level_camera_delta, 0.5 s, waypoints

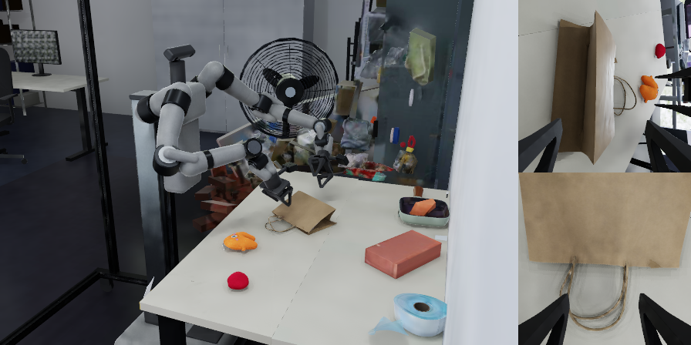R 86 712 1648, 37 87 32, 66 0 -76, 56. L 234 697 1823, -23 51 -83, -44 -81 -38, 70. Camera 822, 0 34 94, 100 0 0

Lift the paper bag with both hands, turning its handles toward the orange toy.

R499499501499500501499 L498500498499501501501
